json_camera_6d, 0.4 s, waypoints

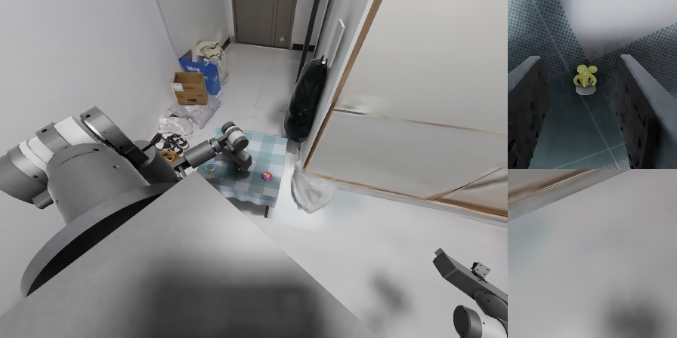R 672 314 575, 52 -8 85, 72 57 -39, 86. L -79 -17 919, 5 45 89, 79 53 -30, 29. Base. Head 42 56. Camera 792, 0 -56 -83
{"right": {"position": [0.672, 0.314, 0.575], "rotation": [0.449, -0.818, -0.359, 0.724, 0.569, -0.391], "gripper": 0.086}, "left": {"position": [-0.079, -0.017, 0.919], "rotation": [0.612, -0.720, 0.328, 0.790, 0.532, -0.305], "gripper": 0.029}, "base": [0.000, 0.000, 0.000], "head": [0.734, 0.976]}

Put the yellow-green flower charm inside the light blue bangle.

{"right": {"position": [0.672, 0.314, 0.575], "rotation": [0.448, -0.819, -0.359, 0.724, 0.568, -0.391], "gripper": 0.086}, "left": {"position": [-0.081, -0.008, 0.923], "rotation": [0.615, -0.652, 0.443, 0.788, 0.508, -0.347], "gripper": 0.027}, "base": [0.000, 0.000, 0.001], "head": [0.732, 0.976]}
